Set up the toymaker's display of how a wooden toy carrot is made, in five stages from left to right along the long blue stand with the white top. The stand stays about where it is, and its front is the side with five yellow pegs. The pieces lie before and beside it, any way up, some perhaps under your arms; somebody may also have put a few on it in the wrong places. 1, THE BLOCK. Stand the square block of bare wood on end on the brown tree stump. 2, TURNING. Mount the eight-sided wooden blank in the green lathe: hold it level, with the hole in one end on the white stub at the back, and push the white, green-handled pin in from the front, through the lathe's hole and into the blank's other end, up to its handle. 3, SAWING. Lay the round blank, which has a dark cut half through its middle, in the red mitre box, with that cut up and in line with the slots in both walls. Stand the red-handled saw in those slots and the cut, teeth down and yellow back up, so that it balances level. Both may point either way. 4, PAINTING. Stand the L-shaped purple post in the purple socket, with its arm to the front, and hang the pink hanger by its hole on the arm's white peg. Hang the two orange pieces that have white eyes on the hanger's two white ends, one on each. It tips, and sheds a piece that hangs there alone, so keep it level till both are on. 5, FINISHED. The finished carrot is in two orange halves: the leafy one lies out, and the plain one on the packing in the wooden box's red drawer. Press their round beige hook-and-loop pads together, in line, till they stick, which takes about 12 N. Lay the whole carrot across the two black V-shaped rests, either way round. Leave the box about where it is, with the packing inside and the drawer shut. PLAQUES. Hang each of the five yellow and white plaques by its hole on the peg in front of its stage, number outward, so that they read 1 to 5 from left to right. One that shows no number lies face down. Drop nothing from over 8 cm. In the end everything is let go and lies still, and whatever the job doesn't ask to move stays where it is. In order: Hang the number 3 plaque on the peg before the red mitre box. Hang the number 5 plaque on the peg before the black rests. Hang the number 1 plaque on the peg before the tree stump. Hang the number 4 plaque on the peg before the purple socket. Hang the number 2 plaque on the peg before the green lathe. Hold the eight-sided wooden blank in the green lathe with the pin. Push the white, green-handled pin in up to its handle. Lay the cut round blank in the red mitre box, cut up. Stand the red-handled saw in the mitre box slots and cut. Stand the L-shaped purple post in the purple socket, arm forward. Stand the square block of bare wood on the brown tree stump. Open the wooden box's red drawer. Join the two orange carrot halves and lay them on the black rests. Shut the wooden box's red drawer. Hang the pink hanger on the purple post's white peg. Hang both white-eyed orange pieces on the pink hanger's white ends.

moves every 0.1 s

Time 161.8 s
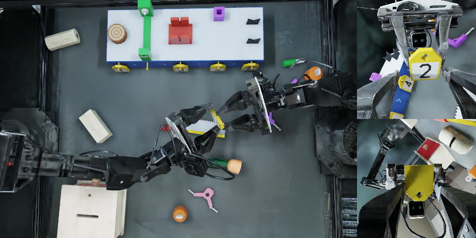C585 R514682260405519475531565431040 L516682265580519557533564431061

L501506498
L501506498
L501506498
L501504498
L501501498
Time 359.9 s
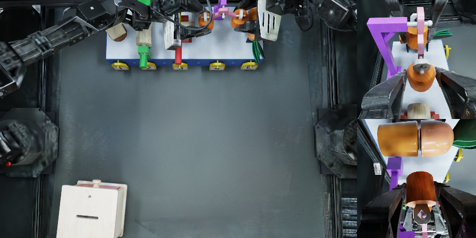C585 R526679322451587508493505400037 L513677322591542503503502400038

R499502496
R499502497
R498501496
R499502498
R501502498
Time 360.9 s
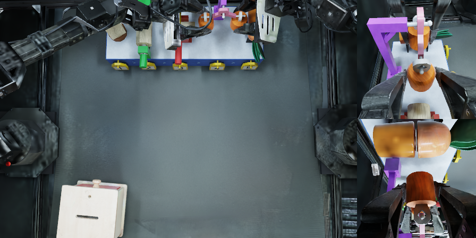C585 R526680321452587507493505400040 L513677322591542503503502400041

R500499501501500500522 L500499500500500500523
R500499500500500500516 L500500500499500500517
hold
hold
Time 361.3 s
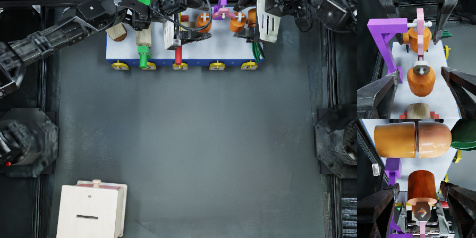C585 R526680321452587507493505400058 L512676322591542503502502400060

hold
hold
R501494501501500500500
R501487500502500501500
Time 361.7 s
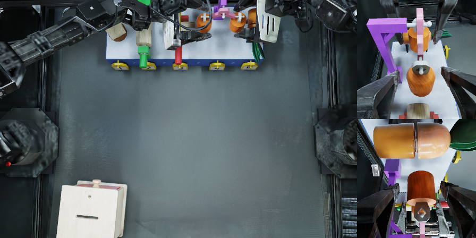C585 R526680321452588507493504400058 L512677321591542503502502400060

R505481500 L499496500
R507477500 L497492501501500499500
R512473501 L490489500
R515468503 L484487501
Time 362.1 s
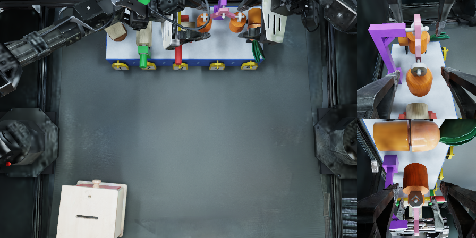C585 R528674319452588506495504400058 L511674321591541503502502400060

R513472504 L475493502
R510477504 L472496502500499501500
R505488504 L476498501
R502497504500501500500 L482498500
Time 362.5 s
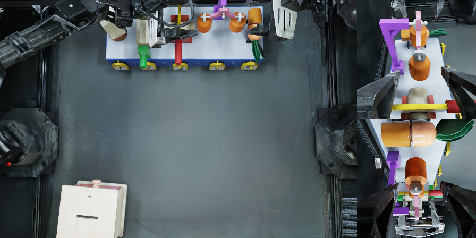C585 R531669319452588507494505400058 L503671321591542504503502400060

R501498505 L489500499
R501498505 L494502500
R501498506 L497504500
R500498505 L497504501
R500498505 L497505501
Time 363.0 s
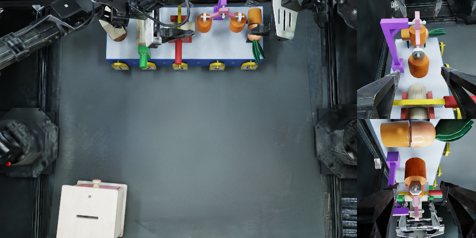C585 R531669319452588507494504400058 L502670321591542503503503400060

R500498505 L497504501
R501499505 L498502500
R501499503 L499501501
L499502500
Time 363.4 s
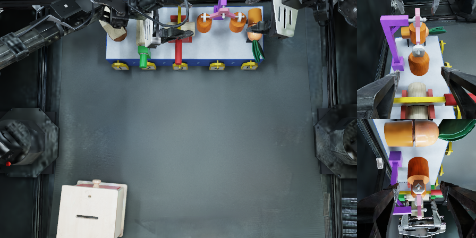C585 R531669320452588507493505400058 L501671321591542503503503400060

hold
hold
hold
hold
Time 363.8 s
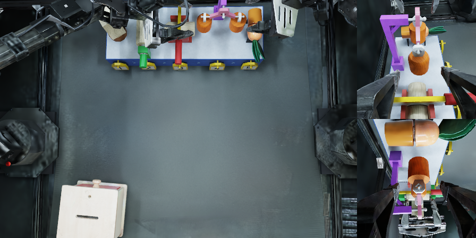C585 R531669320452587507493505400058 L501671321591542503503503400060

hold
hold
hold
hold
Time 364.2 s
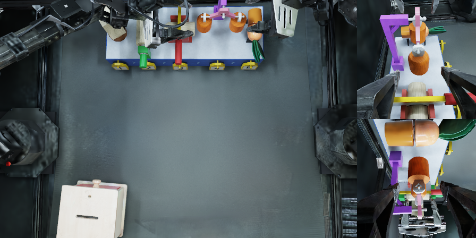C585 R531669320452588507493505400058 L501671321591542503503503400060

hold
hold
hold
hold
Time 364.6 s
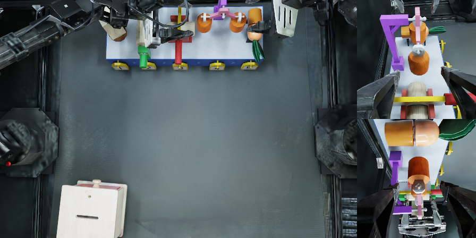C585 R531669320452588507493505400058 L501671321591542503503503400060

done
